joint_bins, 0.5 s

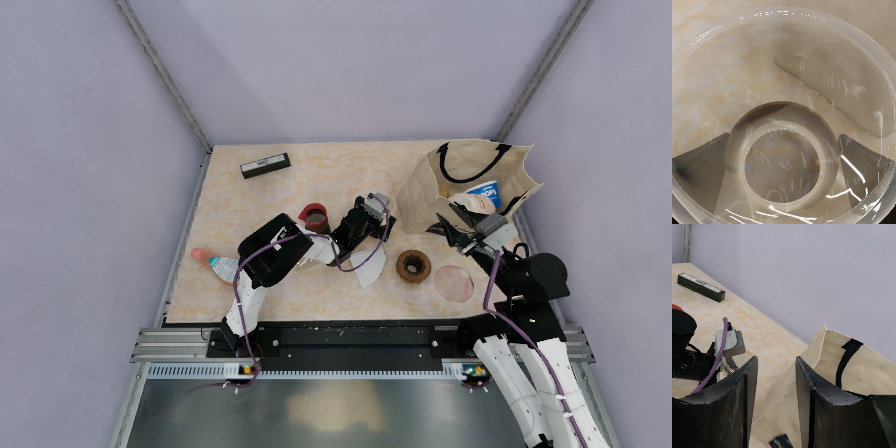R joints 12 19 30 2 -24 -16, 221 -198 328, 79 58 20, 49 -79 36, 30. L joints -49 123 60 49 -9 -2, 385 -97 48, 74 -62 -24, -64 -77 1, 86. Camera -106 20 854, 50 3 -87, 1 -100 -3

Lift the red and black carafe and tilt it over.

128 128 128 128 128 128 88 124 97 97 128 124 128 255
